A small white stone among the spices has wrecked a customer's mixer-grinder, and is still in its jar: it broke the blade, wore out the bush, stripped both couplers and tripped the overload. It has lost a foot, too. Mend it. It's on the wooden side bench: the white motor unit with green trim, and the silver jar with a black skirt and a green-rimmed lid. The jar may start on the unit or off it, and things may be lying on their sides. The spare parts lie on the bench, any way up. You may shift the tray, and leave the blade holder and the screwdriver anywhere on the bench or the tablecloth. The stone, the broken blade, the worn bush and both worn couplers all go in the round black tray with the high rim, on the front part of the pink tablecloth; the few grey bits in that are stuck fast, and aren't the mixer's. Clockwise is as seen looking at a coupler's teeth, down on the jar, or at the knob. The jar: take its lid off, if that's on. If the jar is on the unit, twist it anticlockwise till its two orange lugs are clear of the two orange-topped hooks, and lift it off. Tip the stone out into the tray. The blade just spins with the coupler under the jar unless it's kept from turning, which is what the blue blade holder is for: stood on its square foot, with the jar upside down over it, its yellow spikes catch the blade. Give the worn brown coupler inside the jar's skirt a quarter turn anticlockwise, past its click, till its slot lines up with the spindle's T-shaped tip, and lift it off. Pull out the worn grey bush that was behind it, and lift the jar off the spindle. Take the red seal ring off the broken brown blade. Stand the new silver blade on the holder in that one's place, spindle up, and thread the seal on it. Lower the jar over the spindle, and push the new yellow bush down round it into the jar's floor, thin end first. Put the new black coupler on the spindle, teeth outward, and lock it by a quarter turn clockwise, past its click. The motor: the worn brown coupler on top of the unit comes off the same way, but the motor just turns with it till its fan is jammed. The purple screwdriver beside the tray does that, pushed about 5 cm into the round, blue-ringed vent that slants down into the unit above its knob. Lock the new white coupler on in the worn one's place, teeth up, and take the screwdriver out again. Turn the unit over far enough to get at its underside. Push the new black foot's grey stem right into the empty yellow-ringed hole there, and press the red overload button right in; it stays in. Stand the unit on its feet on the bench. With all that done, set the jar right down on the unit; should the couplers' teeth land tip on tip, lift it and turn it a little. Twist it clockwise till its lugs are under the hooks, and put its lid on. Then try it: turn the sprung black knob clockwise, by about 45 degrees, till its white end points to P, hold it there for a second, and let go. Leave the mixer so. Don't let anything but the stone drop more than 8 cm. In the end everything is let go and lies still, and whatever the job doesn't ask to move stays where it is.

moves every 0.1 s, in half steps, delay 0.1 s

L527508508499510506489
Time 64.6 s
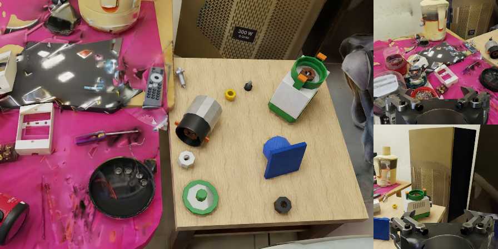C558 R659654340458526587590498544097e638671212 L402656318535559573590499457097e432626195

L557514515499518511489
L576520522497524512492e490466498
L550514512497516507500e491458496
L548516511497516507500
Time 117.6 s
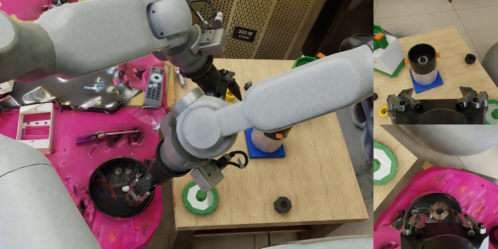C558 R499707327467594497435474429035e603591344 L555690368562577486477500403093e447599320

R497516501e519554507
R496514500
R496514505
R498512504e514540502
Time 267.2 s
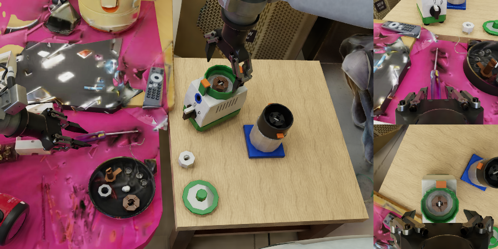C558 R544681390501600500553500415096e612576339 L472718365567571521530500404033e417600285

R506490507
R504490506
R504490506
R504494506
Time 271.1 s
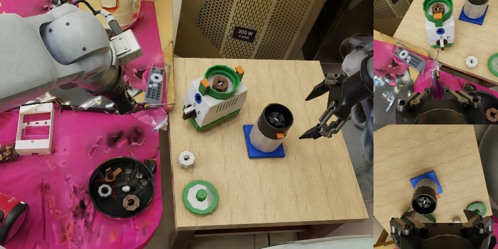C558 R582672359467594511470500405096e672568297 L499682367524593528549513414019e425572286

R503502497 L527472490497494521490
R502504496 L519480491497496516490
Re478464501 L514490498499496513490e569438523
Re470454499 L513498500500496509490
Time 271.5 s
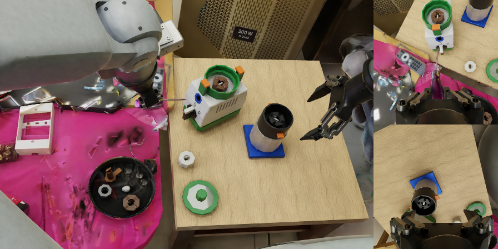C558 R582672359467594511470500405096e670563296 L505676367512595528551518416019e440554294

R505504498 L512502499498498508490
R503504497 L512502497497498505490e555462514
Re476468500 L514498502e562454509
Re470458499 L498500504499498506490
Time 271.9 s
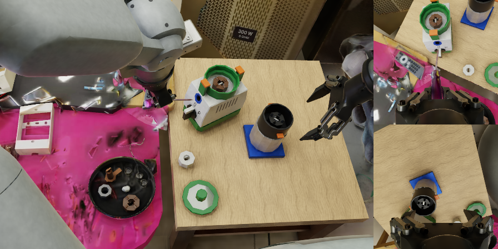C558 R582672359467594511470500405096e666558296 L508675367509596528551520416019e450547297

R507504499 L497502501499498506490
R503504497 L504500502e553468505
Re480478500 L508500502498498504490e565462503
Re480478500 L495502502
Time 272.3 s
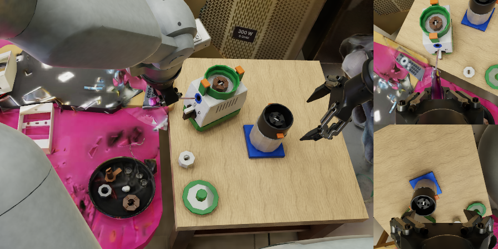C558 R582672359467594511470500405096e663553296 L510675367506596528552520417019e458542298

R504502500 L491504500
L492502498
L495502497
L495504497
L493504497
L493504497
L495504497
L495504497
L495504497
L495504497
L495504497
L495502497
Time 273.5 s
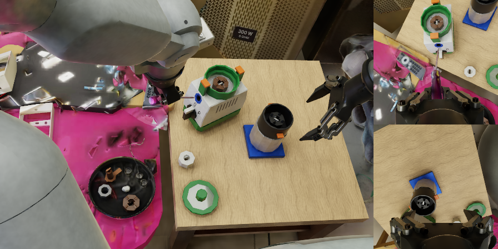C558 R583672359468594511470501405096e661551296 L510675368505596528552521417019e462540298

L496502498
hold
hold
R500500500500500500460 L507510503501500498490
R500500500500500500460 L518518508503498499490
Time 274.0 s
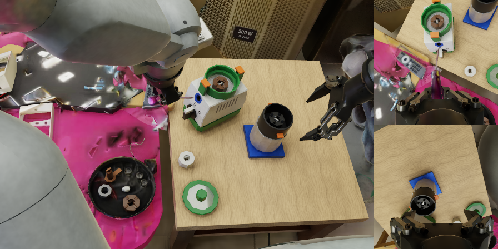C558 R583672359468594511470501405086e660551296 L510676368506596528552521417019e464540299

R500500500500500500461 L524520511e554490521
R500500500500500500480e483482499 L527514513e561486520
R500500500500500500492e480478500 L517514516
R504502500 L518518517
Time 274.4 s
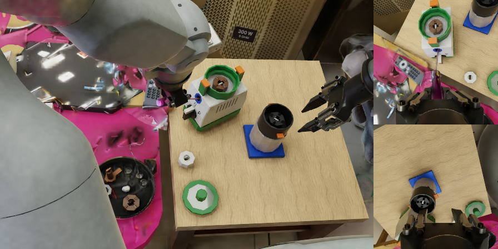C558 R582672359468594511470501405048e659550296 L514680370505596529553521418019e470540303

L524518515
L526514514
L523512513
Re487488499 L516506508
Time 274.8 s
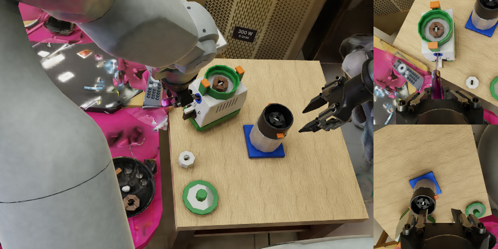C558 R583672359468594510470501405048e658548296 L517683373505596528553522418019e474542307

Re485486500 L513504506
L515504507
L515504507
L515504507
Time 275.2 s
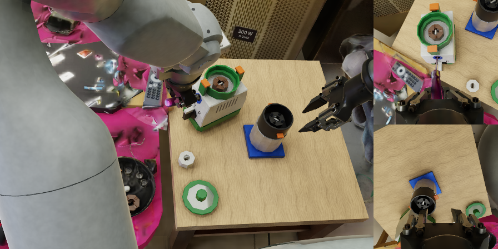C558 R583672359468594510470501405048e656547296 L519685374505596528553521418019e475543309

L515504507
L515504507
L511502505
L507500503
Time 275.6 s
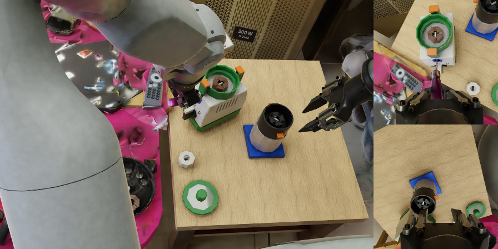C558 R583672359468594511470501405048e656547296 L520686375505596528553521418019e476544310

L505498503
L506498501
L506498501
L504500500
